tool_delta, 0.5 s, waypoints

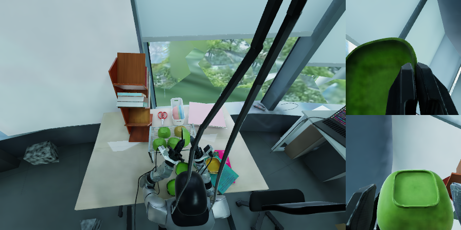R 91 637 398, -31 -84 45, -5 49 87, 69. L 39 593 372, 51 -61 61, 39 -47 -79, 2. Camera 1021, -1 74 67, 100 1 0

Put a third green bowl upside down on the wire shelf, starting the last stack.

R496501535500497500496 L500500500501500500498
